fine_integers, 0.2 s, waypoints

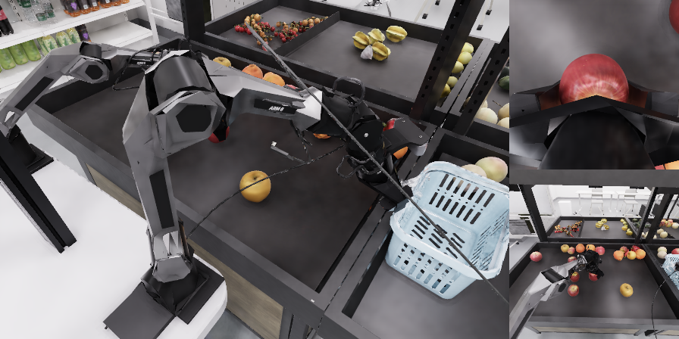R 338 -539 222, 40 -30 -86, 59 81 -1, 86. L 437 -19 73, 12 -7 -99, 59 80 1, 73. Camera -153 -583 700, 57 42 -70, 58 -81 0
33802,-53887,22218,8149,25008,-2310,8564,43687,-1874,7306,9431,28551,-452,7346

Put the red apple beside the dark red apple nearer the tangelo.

33796,-53879,22176,8150,25001,-2308,8546,48068,2032,8894,7914,28242,-669,6789
